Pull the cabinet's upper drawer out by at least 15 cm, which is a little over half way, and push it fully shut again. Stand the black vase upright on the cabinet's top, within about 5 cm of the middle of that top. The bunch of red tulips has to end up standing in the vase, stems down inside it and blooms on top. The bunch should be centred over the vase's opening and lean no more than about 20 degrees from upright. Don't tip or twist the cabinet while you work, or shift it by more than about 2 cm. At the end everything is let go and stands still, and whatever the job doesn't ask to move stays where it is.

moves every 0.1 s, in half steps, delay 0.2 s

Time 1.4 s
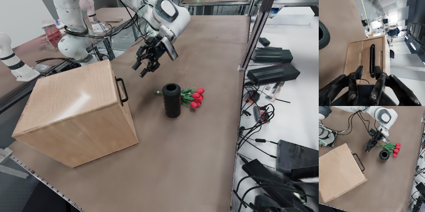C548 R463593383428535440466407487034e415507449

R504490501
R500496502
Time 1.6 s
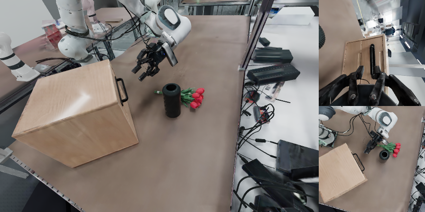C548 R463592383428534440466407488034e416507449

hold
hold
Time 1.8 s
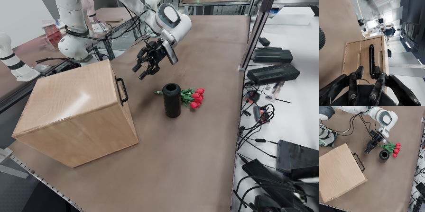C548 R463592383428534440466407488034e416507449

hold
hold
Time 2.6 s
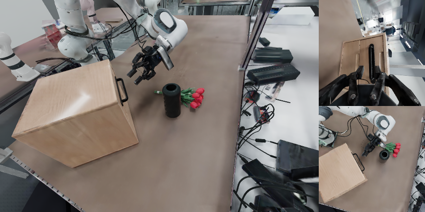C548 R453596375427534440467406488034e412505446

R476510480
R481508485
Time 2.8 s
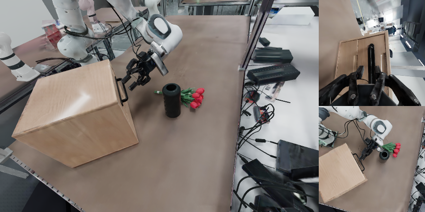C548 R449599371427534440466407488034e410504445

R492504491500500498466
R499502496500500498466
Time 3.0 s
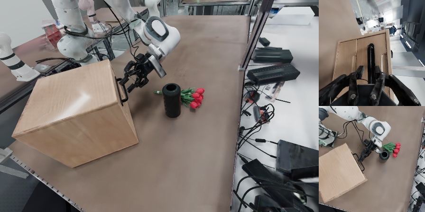C548 R447599369427534440466407488033e409503445

R502500500500498500468
R500500500500498500475
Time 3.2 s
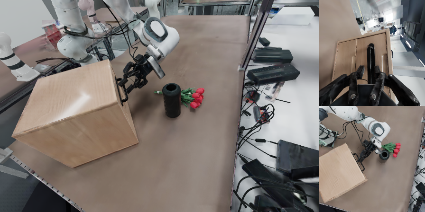C548 R447599369428534440466407488025e409503445

R500500500500500500483
R500502500500500500485
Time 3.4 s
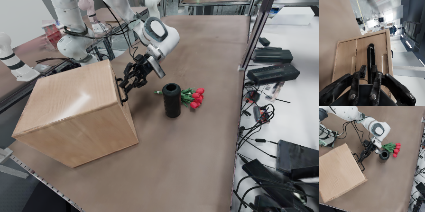C548 R447599369428534440466407488015e409503445

R500502500500500500485
R500502500500500500485
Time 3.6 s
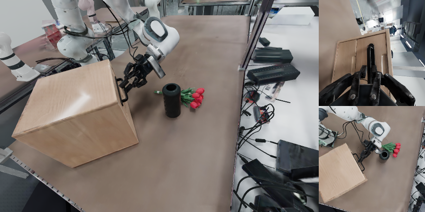C548 R447599369428534440466407488015e409503445

R517502507
R537502512
R567502525
R582502531
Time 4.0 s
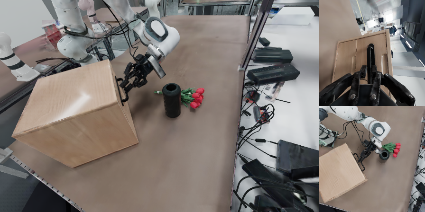C548 R449599370428534440466407488015e411505445

R588502532
R587502532
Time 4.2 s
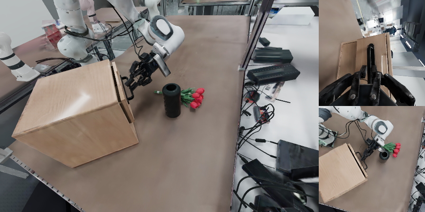C548 R460599374428534440466407488015e417509445

R584502531
R585502532
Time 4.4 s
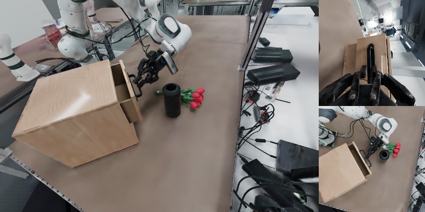C548 R466599376428534440466407488015e421513446

R578502530
R574502528
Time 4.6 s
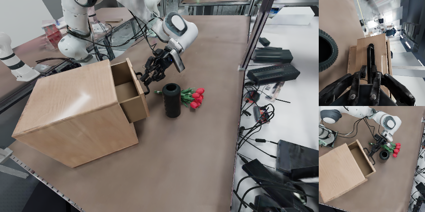C548 R477599380428534440466407488015e428519447

R550502520
R533502513
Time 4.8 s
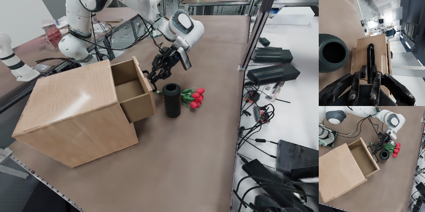C548 R482599382428534440466407488015e431523448

R511502506
R503502504
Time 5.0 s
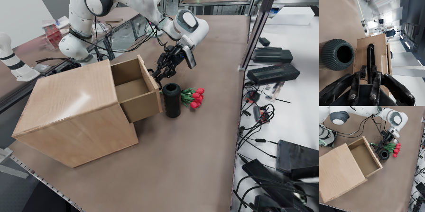C548 R486599383428534440466407488015e434526448

hold
hold
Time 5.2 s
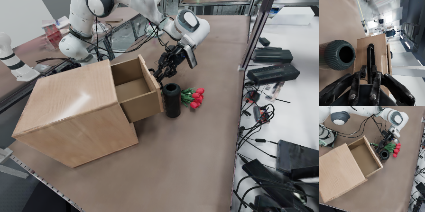C548 R486599383428534440466407488015e434527448

R477502494
R455502485
R418502473
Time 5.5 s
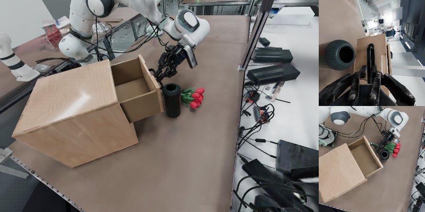C548 R486599383428534440466407488015e433525448

R401504466
R392504463
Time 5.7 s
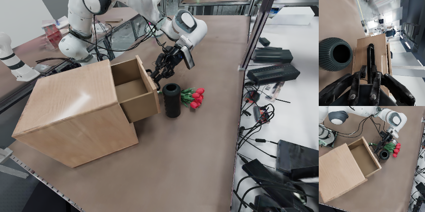C548 R476599379428534440466407488015e427518447

R397504465
R401504466
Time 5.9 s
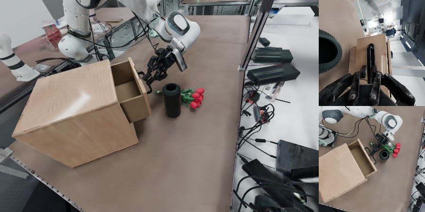C548 R468599376427534440466407488015e423514446

R401504466
R427504476
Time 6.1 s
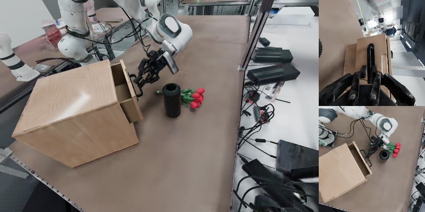C548 R456599372427534440466407488015e415507445

R453504486
R479504493
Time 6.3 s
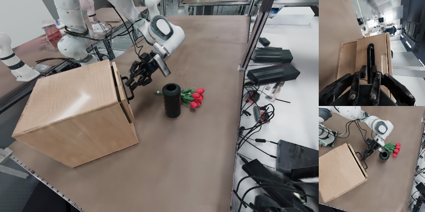C548 R449599370427534440466407488015e412505445

R481504495
R485504496
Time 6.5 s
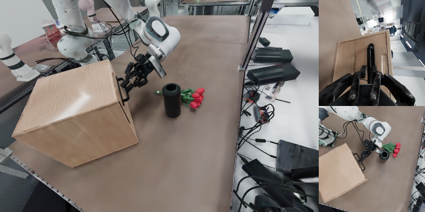C548 R447599369428534440466407488015e410504445

R491504497
R492504499500502500519
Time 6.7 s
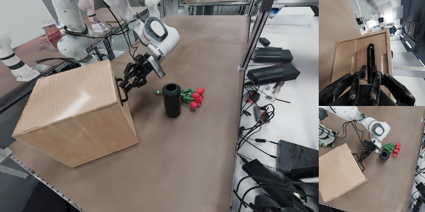C548 R447599369428534440466407488015e409503445

R494504499500502500519
R494504499500502500519
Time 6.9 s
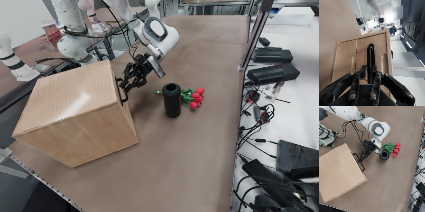C548 R447599369428534440466407488015e409503445

R502500498500498500513
R502500498500498500506
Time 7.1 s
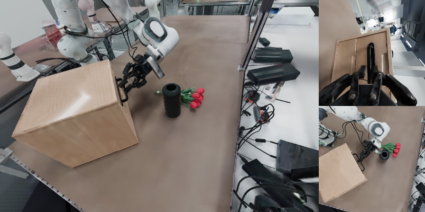C548 R446600369427534441466407488031e409503445

R502498498
hold
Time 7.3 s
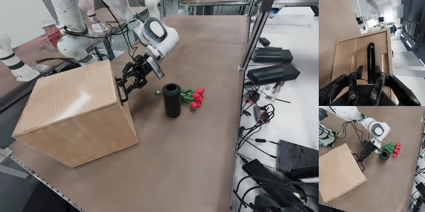C548 R446600369427534440466407488034e409503445

hold
R516488511
R532480523
R565474540509500490500
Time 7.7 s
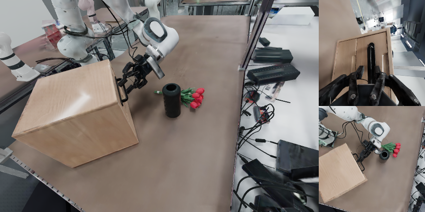C548 R447600369428535440466407488034e409503446

R588480544519500481500
R598492528531498466500
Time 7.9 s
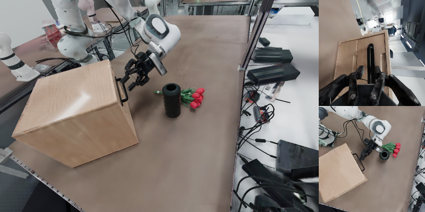C548 R453597374429538440463408486034e410503446

R593508513540496459500
R590516503543496454505
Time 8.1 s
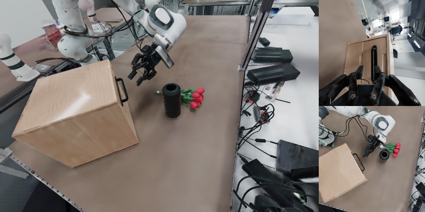C548 R464595378435552445453415476034e409503447

R592514505541498455505
R595516512541496455506
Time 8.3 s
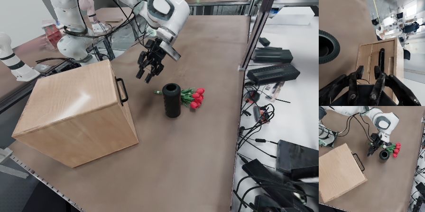C548 R476597378450575456437434460037e406502445

R595516512541496455500
R593514509541496455500
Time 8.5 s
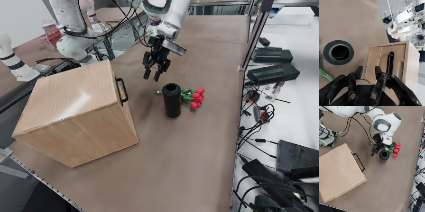C548 R487599380464588468427452450041e405501443

R595514510541496457500
R595524510539496457505
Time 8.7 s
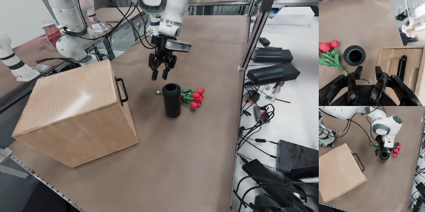C548 R494600380476595478423468445041e404501441

R591530509540496459505
R552538506522496476500
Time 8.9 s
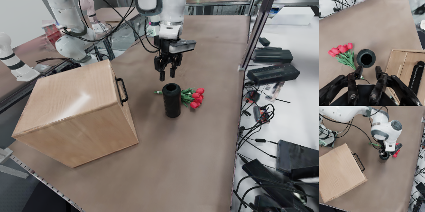C548 R504601381492599493420489441043e405502438

R516538501507498493500
R501522506
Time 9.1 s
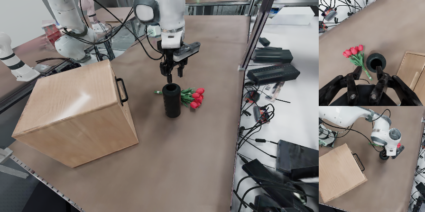C548 R511606381503600503420504440046e406504435

R500506502
R499496496
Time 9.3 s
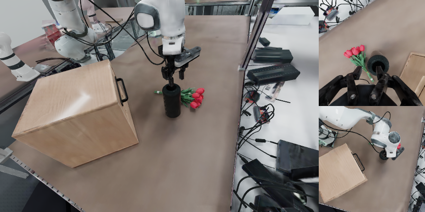C548 R511609383503600503420504440046e406505434

hold
hold
